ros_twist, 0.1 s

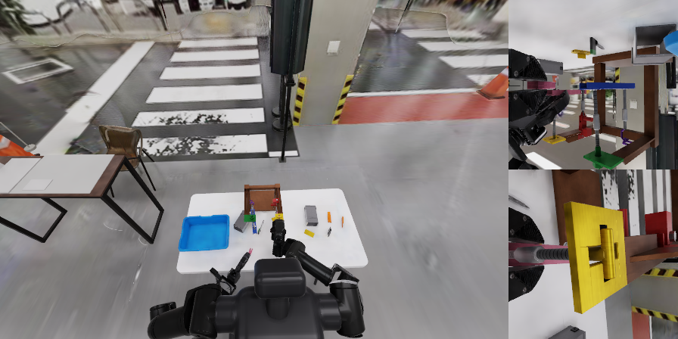R 518 -83 143, 84 -12 -53, -14 -99 0, 26. L 329 116 116, 82 -58 -1, 1 -1 100, 9. Camera -84 47 1376, 65 1 -76, -2 -100 -3

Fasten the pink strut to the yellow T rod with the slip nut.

right_twist: {linear: {x: 0.001, y: 0.005, z: -0.006}, angular: {x: 0.01, y: -0.05, z: 0.16}}
right_gripper: {position: 0.000}
left_twist: {linear: {x: 0.000, y: 0.000, z: 0.000}, angular: {x: 0.00, y: 0.00, z: 0.00}}
left_gripper: {position: 0.000}
